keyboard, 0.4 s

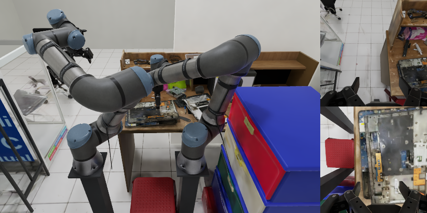R -18 717 1046, 0 100 0, -6 0 100, 88. L -440 438 1066, 2 88 48, 100 -3 0, 87. Camera 845, 0 57 82, 100 0 0

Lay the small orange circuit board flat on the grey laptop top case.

R> x1
